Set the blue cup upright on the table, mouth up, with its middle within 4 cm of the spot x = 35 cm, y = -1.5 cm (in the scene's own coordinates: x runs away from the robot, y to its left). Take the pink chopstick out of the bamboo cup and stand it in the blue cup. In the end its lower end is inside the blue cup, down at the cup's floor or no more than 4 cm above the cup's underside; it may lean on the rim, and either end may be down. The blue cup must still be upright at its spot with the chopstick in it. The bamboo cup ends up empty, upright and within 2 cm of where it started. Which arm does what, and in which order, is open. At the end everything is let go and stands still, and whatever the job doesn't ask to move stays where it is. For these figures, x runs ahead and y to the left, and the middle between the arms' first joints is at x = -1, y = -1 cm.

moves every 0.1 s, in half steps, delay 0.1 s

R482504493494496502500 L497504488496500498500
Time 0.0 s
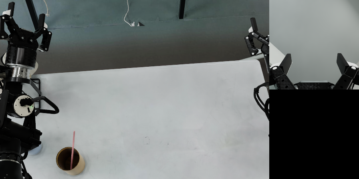C567 R590666382479466591570430490088e603681261 L428666386509472596437424484088e428672262

R465510486490494505500 L495510476494500496500
R434518470481488509500 L485518453490500491500
R410526461473484513500 L479526439485500489500
R389528450469480514500 L475534418481502487500
R383530445465478514500 L473538406479502483500
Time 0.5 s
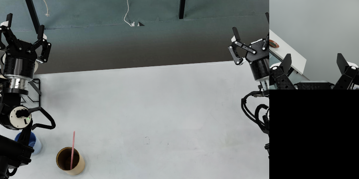C567 R572671375472482594577437511088e607684255 L427670374508481598429430492088e414675249

R377530445465478516500 L472544398477502483500
R377528445465478516500 L474544398475502485500
R373530445465476516500 L472546398475502485500
R373528445467476516500 L474542398475502485500
R371526447465478518500 L474546398475500485500
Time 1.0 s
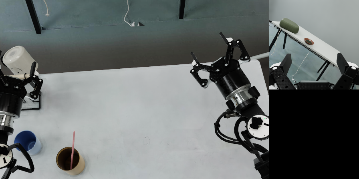C567 R542680362455507589579458544088e604688254 L421679350508500600418444507088e399671226

R369524447465478518500 L476546398475502485500
R369522445467476518500 L476552400473502484500
R371524443467478518500 L476554400473502486500
R375526439465478518500 L477558403473502484500
R375528435465476518500e453502525 L477564405473502484500
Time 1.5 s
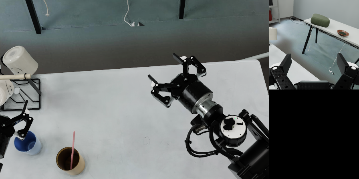C567 R511688348437526573573489567088e593691259 L416690326512519597409462519088e392654209

R382530433467478516500e459498522 L477570407471502484500
R390536432467480514500 L479574409471502484500
R392538422465480516500 L481580415471502486500
R397542416465478516500 L484588419471502484500
R405548407465478516500e474510499 L486590431475502485500
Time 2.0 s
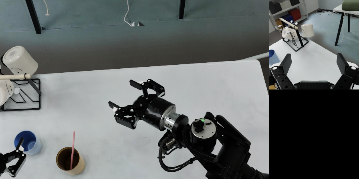C567 R483697329420534550558522578088e582694261 L413708304519538590405483527088e392637204

R415552401465480516500e484508497 L487592441477502485500
R437550406473484511500 L490584459481500485500
R449548409475486511500 L493574474485498487500
R464536426479490509500 L499550490493498490500
R477526445486492507500e512498501 L500536496494500494500
